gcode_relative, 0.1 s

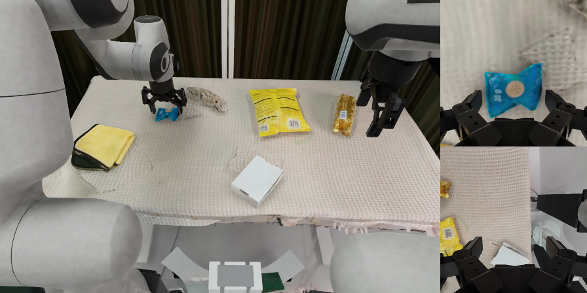R 328 -247 297, -2 -2 -100, -100 -2 2, 85. L 589 273 23, -1 0 -100, 3 -100 0, 85. Camera -118 0 699, 64 8 -76, 11 -99 -1

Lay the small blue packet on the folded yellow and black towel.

T2 G91 G1 X-0.3 Y-0.1 Z-3.0
